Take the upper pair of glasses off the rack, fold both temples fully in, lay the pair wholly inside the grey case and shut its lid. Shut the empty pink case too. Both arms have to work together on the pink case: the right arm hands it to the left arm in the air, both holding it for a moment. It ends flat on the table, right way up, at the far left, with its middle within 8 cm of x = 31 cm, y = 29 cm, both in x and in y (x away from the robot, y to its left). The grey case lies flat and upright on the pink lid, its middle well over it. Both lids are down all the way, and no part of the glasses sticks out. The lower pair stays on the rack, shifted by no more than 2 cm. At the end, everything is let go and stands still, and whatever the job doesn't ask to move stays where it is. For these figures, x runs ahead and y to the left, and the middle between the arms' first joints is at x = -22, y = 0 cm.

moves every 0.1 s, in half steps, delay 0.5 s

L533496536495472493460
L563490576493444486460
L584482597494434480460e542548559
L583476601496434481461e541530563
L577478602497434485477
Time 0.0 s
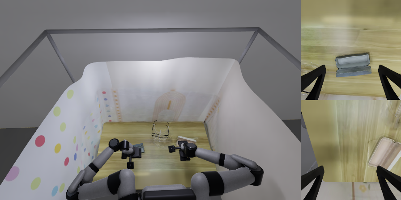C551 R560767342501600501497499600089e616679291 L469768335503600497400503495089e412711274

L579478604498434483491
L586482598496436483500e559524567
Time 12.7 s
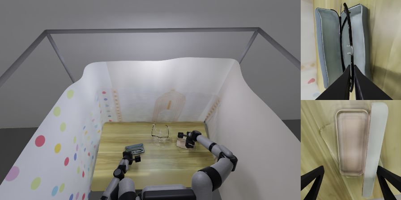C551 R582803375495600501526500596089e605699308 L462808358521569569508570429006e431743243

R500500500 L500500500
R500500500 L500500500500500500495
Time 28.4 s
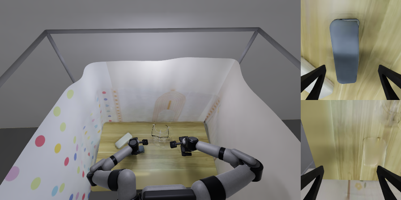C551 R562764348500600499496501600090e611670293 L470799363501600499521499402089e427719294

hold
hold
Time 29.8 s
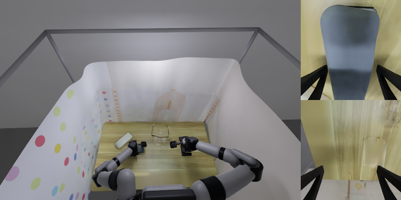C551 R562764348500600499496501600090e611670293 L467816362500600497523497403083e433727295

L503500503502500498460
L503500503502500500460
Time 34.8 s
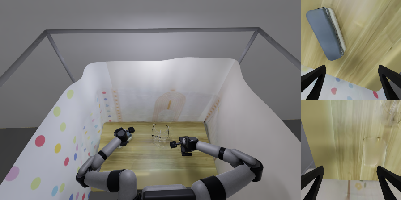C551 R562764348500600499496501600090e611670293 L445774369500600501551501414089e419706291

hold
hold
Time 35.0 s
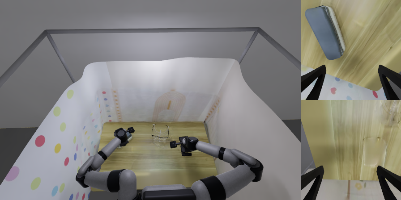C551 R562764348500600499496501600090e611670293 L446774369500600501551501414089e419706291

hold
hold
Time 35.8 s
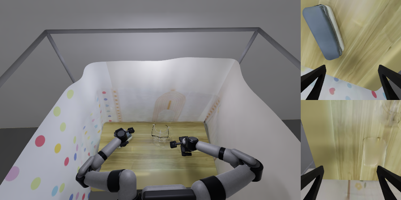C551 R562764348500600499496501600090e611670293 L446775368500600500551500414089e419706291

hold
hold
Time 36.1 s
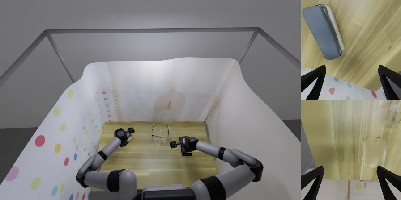C551 R562764348500600499496501600090e611670293 L446775368500600500551500414089e419706291

done
